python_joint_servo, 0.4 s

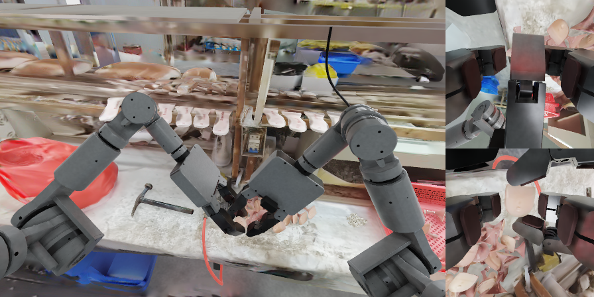R joints 149 -95 58 95 59 -115 87, 457 -55 102, 3 51 -86, 33 81 49, 71. L joints -140 -97 132 -82 -66 97 -147, 453 -59 108, -24 -60 -76, 97 -21 -14, 48. Torso joints 169. Base. Camera 56 3 701, 80 0 -60, 0 -100 1
right.servo_j([2.607, -1.658, 1.009, 1.662, 1.029, -2.001, 1.512])
right.gripper.move(0.071)
left.servo_j([-2.449, -1.694, 2.302, -1.430, -1.154, 1.692, -2.564])
left.gripper.move(0.048)
torso.move(0.169)
base.move(0.000, 0.000, 0.000)

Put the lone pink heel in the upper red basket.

right.servo_j([2.605, -1.657, 1.006, 1.654, 1.030, -1.997, 1.504])
right.gripper.move(0.045)
left.servo_j([-2.452, -1.691, 2.306, -1.432, -1.159, 1.686, -2.568])
left.gripper.move(0.047)
